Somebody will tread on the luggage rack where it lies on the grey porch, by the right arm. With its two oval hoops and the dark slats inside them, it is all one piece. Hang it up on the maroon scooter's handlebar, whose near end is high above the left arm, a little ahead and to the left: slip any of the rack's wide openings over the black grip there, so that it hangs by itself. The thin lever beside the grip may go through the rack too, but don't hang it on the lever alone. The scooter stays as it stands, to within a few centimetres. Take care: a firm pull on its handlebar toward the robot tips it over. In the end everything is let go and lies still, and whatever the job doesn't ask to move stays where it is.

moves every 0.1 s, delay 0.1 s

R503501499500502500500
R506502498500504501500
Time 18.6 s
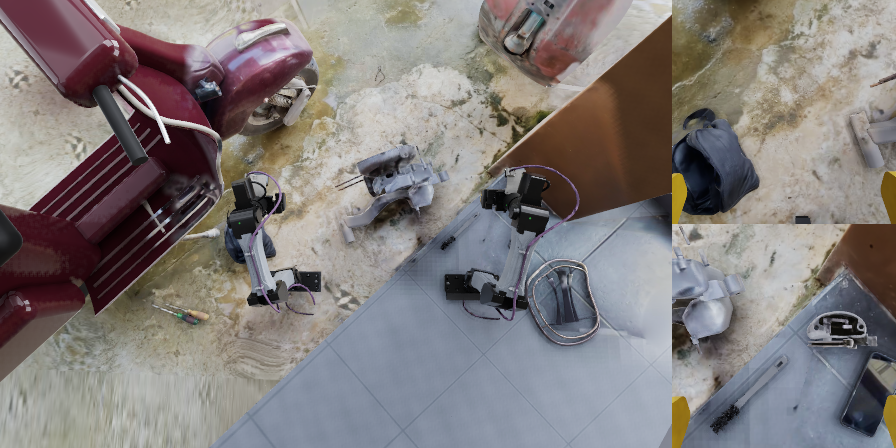C579 R597816318499590544600502498093 L405814321500588547600501498093

R515505495499510502500
R523509493499516504500
R530511490499521505500
R534512489500524506500
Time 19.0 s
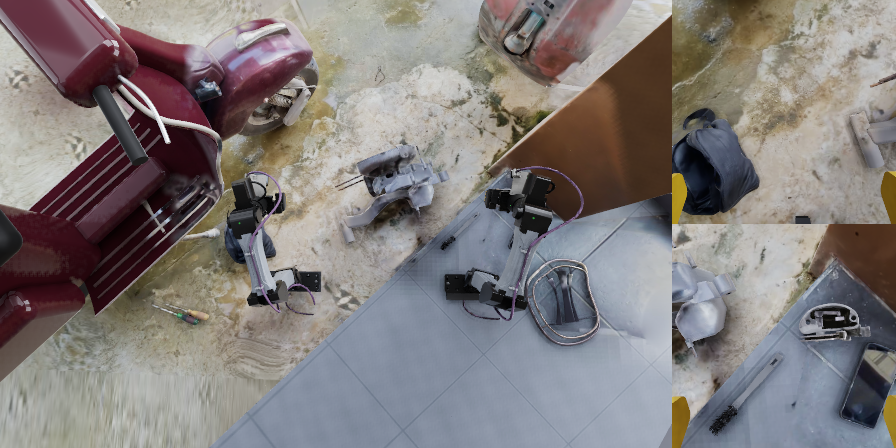C579 R602818317502591542599504488093 L405814321500588547600501498093

R535511488501526506500
R535510489501527506500
R533509488502527506500
R533510487502527506500
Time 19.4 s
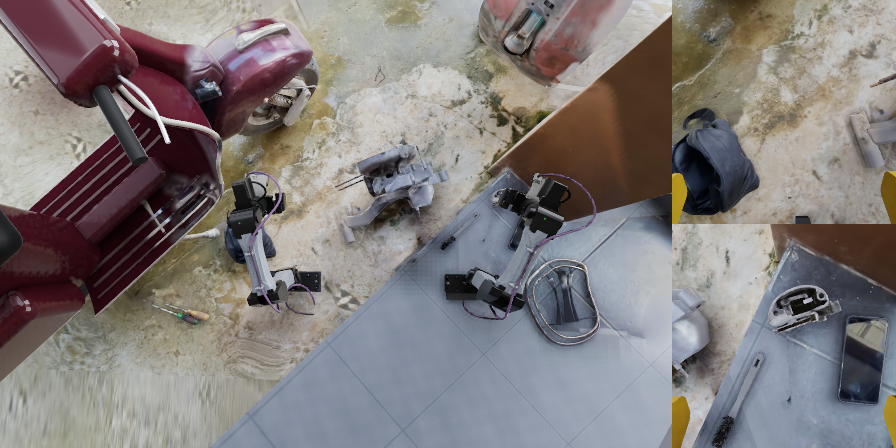C579 R614822313508592539592508461093 L405814321500588547600501498093

R532513483502527506460
R530514481502527506460
R528514478502527506460
R527513477503527506463
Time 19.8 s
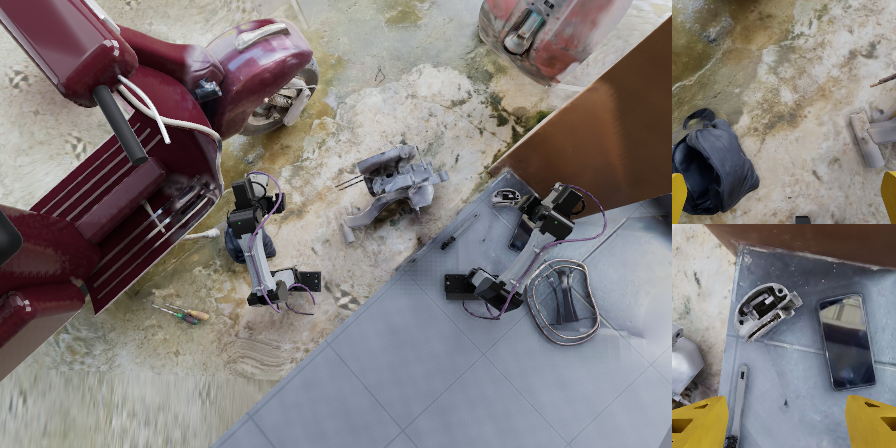C579 R625827307513593535577513437049 L405814321500588547600501498093

R527512476503527505473
R526512476504527505491
R524511475504527504500
R522512474504527504500
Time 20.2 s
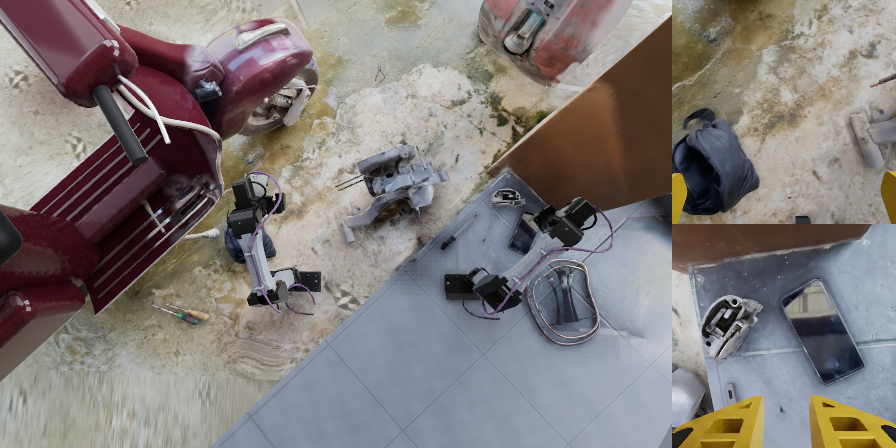C579 R635833299517594530554516418018 L405814321500588547600501498093

R519512472504527504500
R517513470505527504500
R515513468505527503500
R513513468505527503500
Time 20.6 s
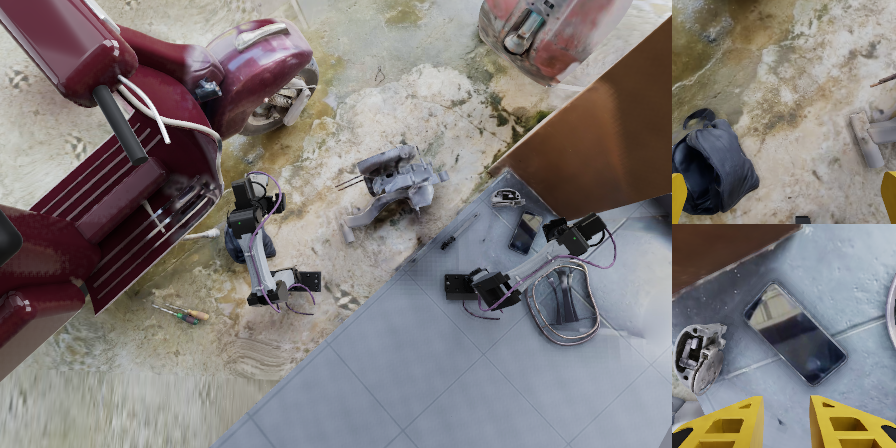C579 R642839289519595525528519406018 L405814321500588547600501498093

R513513470505527503500
R513513470505527503500
R511515469505527503500
R509515469505527503500
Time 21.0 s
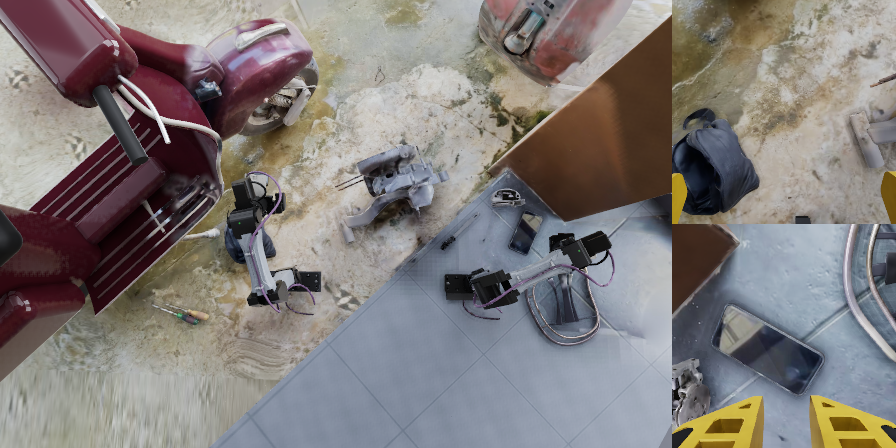C579 R648846276522596520495521402018 L405814321500588547600501498093

R504516469505527503500
R502515469505527502500
R500516468505527502500
R499516468505528502500
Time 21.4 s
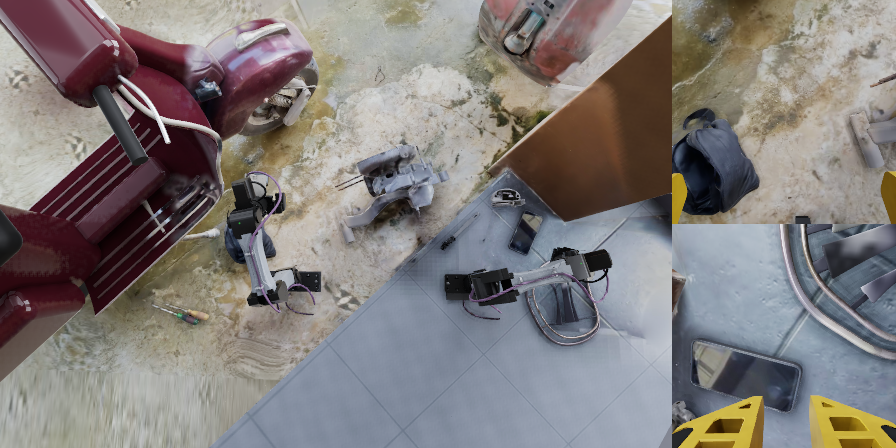C579 R649852266522596516470522407018 L405814321500588547600501498093

R499517468505528501500
R498517468505527501500
R497517469505527501500
R495517470505527501500
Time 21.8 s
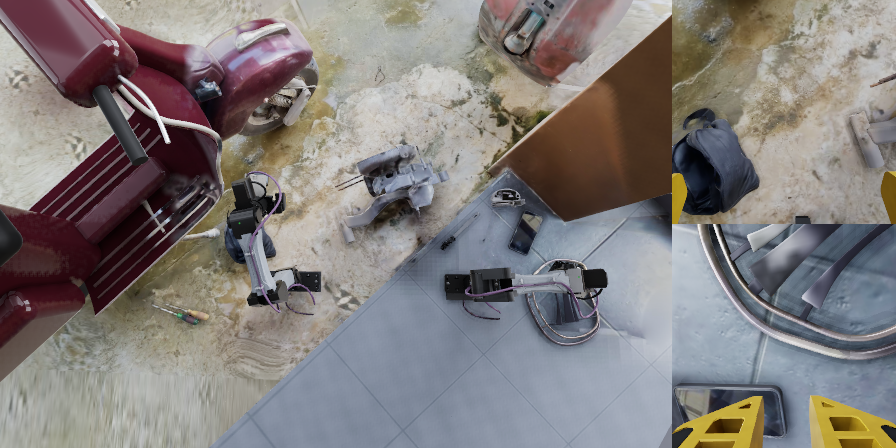C579 R649859255522597512444523420018 L405814321500588547600501498093

R492518473506527501500
R489518474506527501500
R487518475506527500500
R488516477505525500500
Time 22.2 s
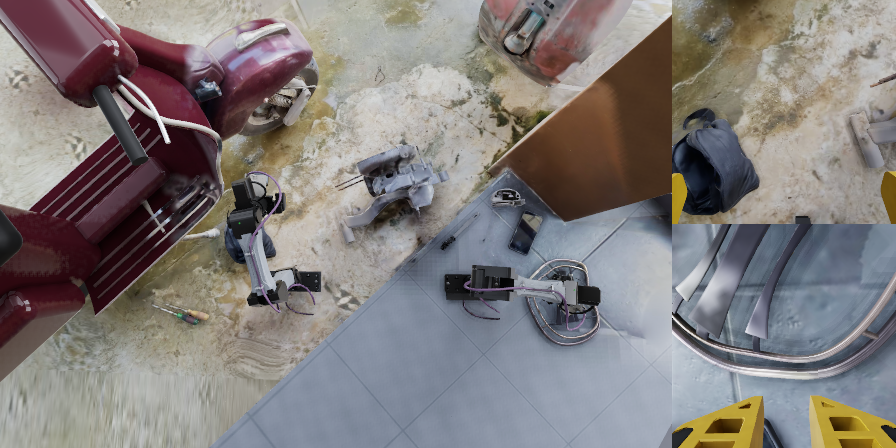C579 R645868243521597508421522443018 L405814321500588547600501498093

R492511484504519499500
R494508488504516499500
R494507489503514499500
R493508490503513500500
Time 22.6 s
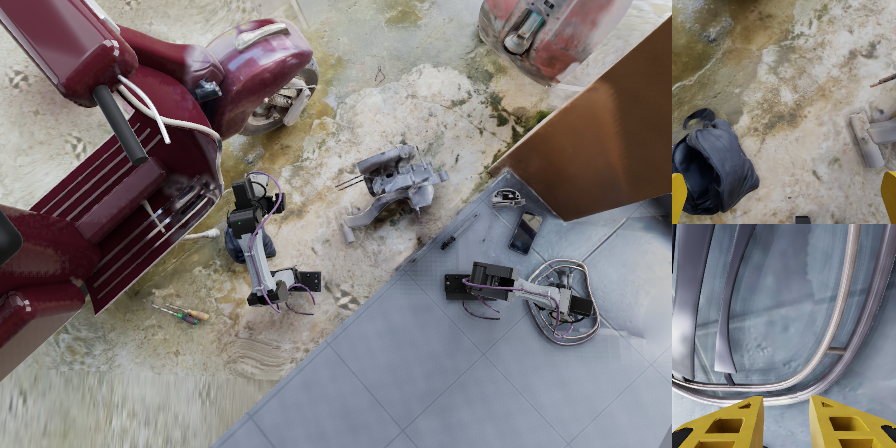C579 R643871237522597506412523458018 L405814321500588547600501498093

R493507492503512500500
R494505494503509500500
R494505495503508500500
R494505496503507500500
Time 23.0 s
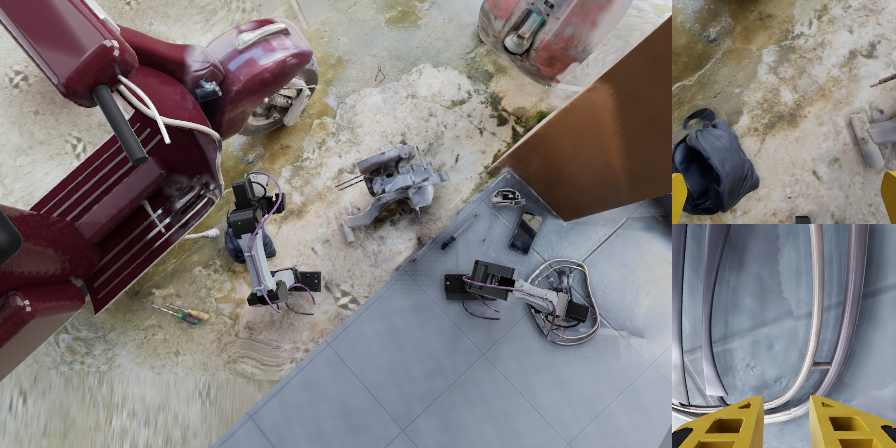C579 R642873234523597505408523468018 L405814321500588547600501498093

R494506497503507501500
R493507497503508501500
R494505498503506501500
R494505500503505501500
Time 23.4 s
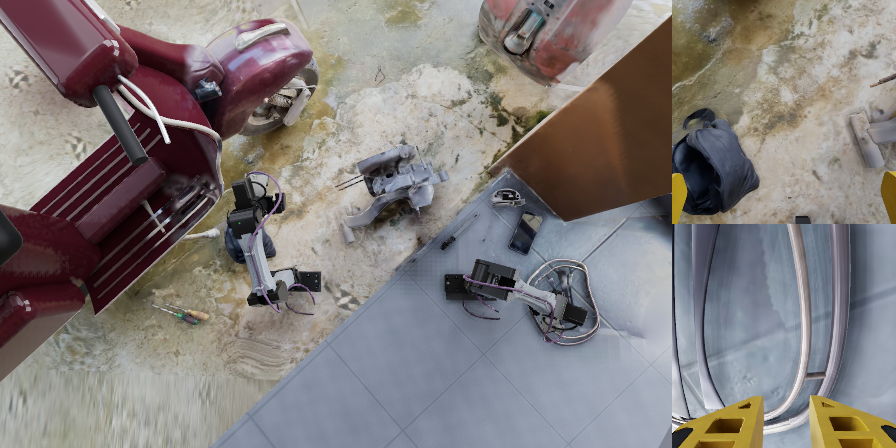C579 R642875232523597504406523474018 L405814321500588547600501498093

R496503501503503501500
R496503503503502501500
R495503503503502501500
R495503503503502501500
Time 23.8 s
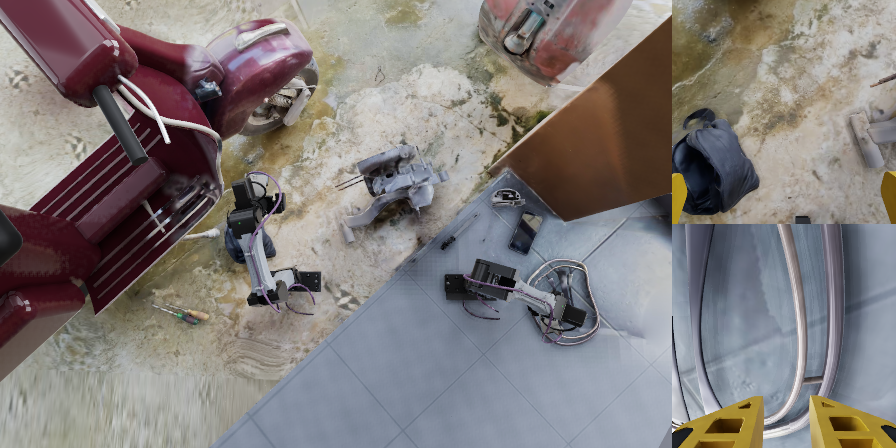C579 R641875231524597503406524476018 L405814321500588547600501498093

R496502503502501501500
R498501502
R498500502
R498500502
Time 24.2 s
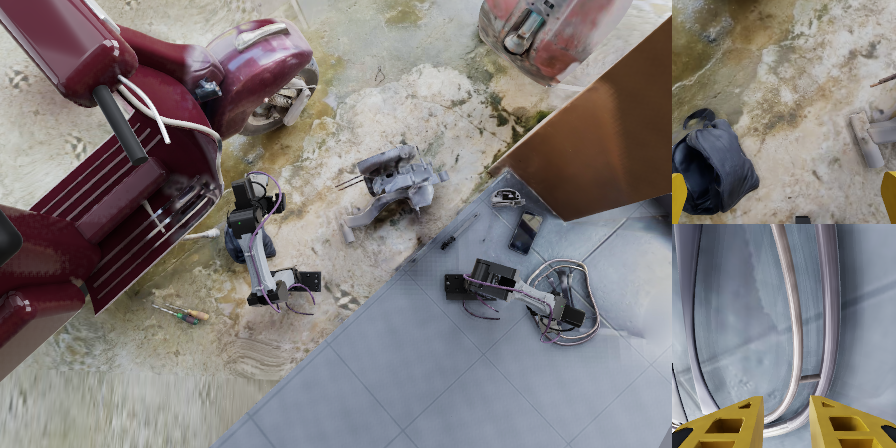C579 R641876232523597505405524477018 L405814321500588547600501498093

R498500501
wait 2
R499502499
R500504498
R501509496
R502513494
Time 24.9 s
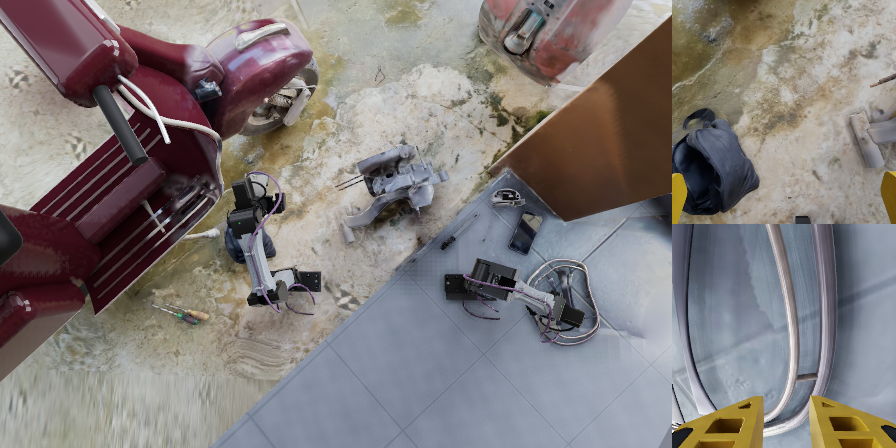C579 R640876232522597505405523478018 L405814321500588547600501498093

R505517493
R508519493
R510519495499497498500
R511517496499497498500
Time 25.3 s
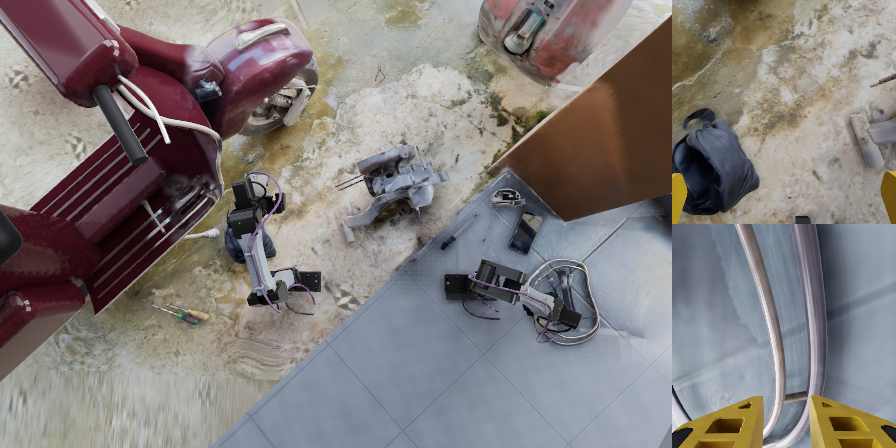C579 R639882231520598506404521480018 L405814321500588547600501498093

R510511496499497497500
R510509497498497497500
R509509498498498497500
R508511498499498498500
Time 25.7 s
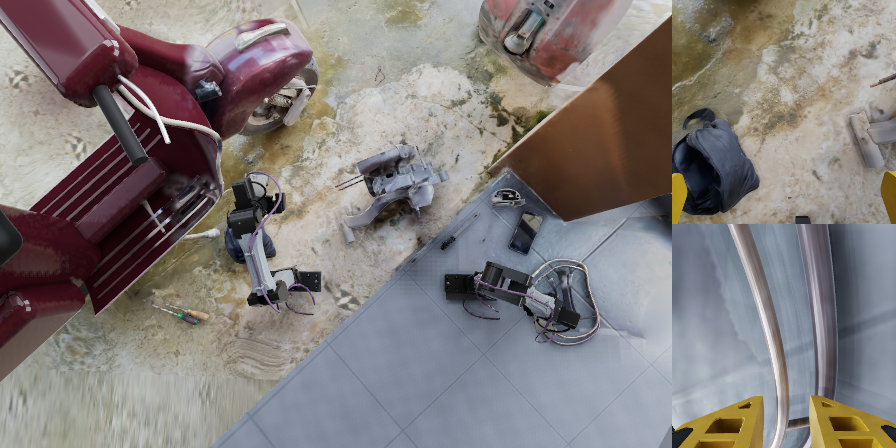C579 R641885231521597506405522479018 L405814321500588547600501498093

R507509498
R507509498
R506510500
R504509500
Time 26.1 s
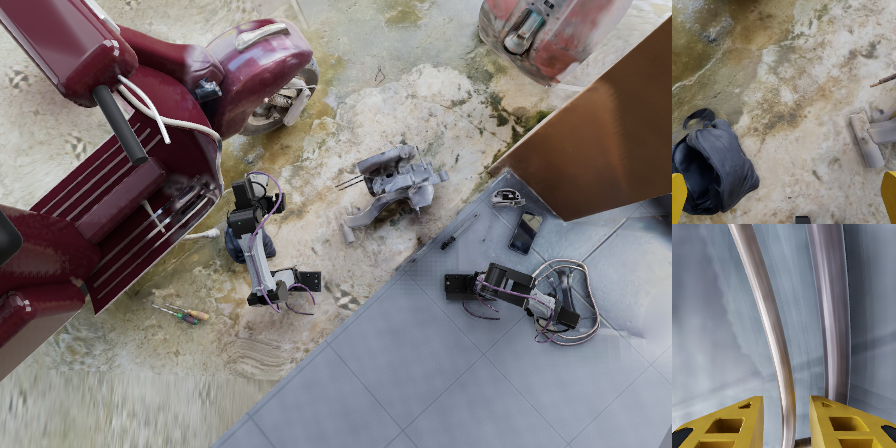C579 R642887230523597506405524479018 L405814321500588547600501498093

R501508501
R499508501
R498507501499498503500
R498507501499498503500
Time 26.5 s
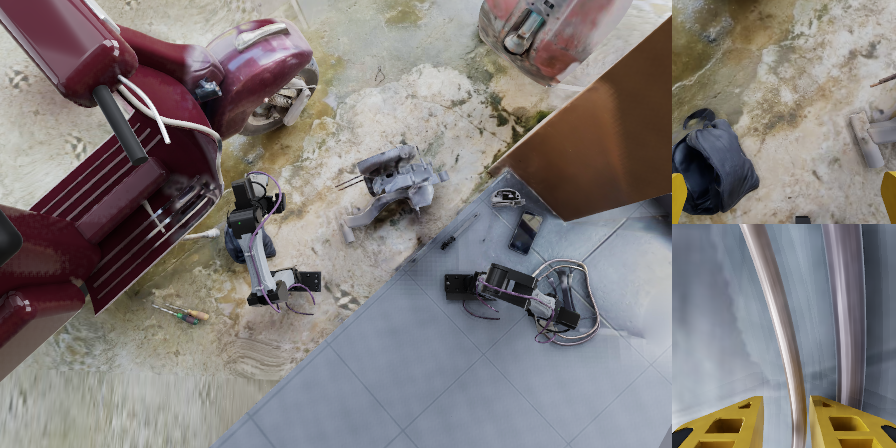C579 R644888230525597506406525479018 L405814321500588547600501498093

R498507501499498503500
R498507501
R498507502
R498507502
R498507502
R498507502
R498507502
R498507502
R498507502
R498507502
R498507502
R498507502
R498507502
R498507502500498502482
R498507502500498502482
R500506501499498501493
R500506501500499502493
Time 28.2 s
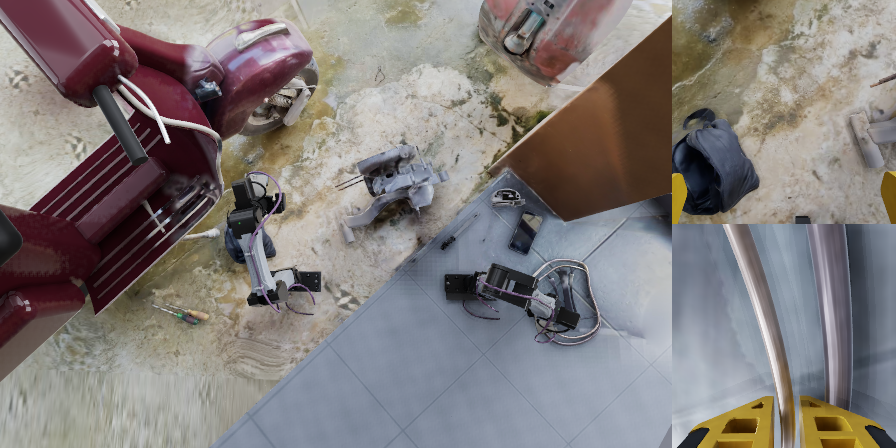C579 R643888230524597506405524479008 L405814321500588547600501498093

R500506501500499501492
R500506502
R500506501
R500506501
R499506501
R499506501
R499506501
R499506501
R499506501
R499506501
R499506501
R500506501
R499506501
R499506501
R499503501499499502492
R499501501499498503492
R499495500499498505492
R499488500500497506492
R498479495499495508492
R496471491498493510492
R492467482497489512492
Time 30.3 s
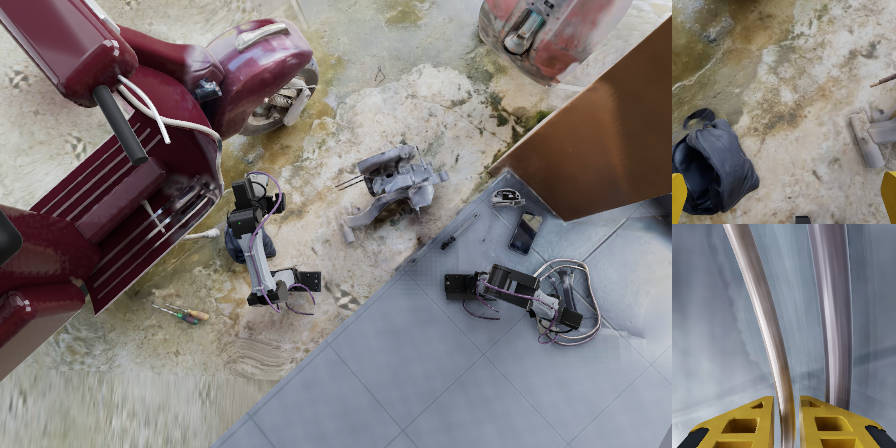C579 R643886229520598506405520477008 L405814321500588547600501498093

R490465475497485513492
R489464468496481513492
R488464464496479513492
R489464463495478513492
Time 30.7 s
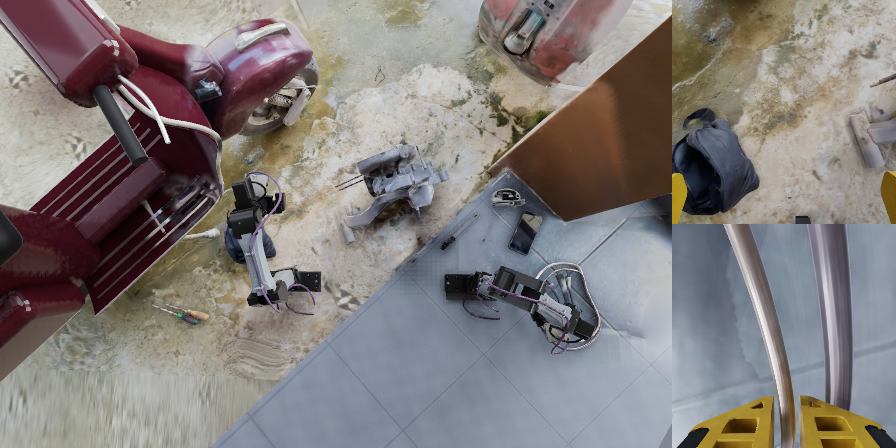C579 R642879222507600505407508465008 L405814321500588547600501498093

R490464463495477513492
R492464463494476513492
R492464463494475512492
R493464464493475512492
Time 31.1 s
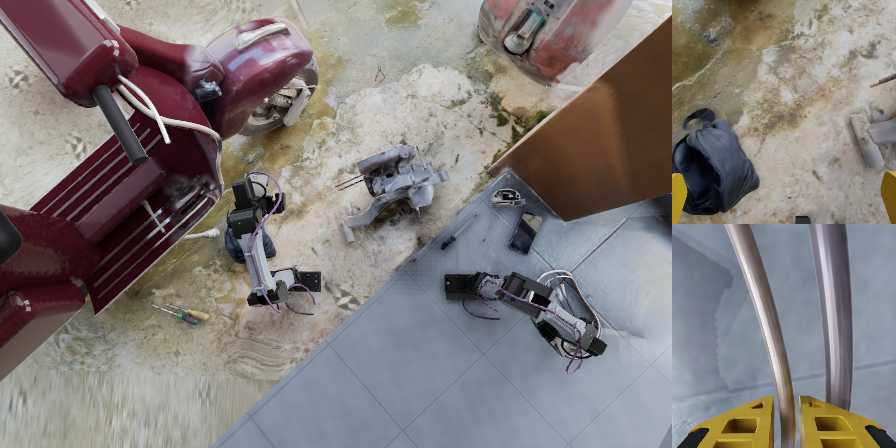C579 R642873211495600500415496447008 L405814321500588547600501498093

R494463464493475512492
R498462466492475512492
R500462466491476512492
R501462468490476512492
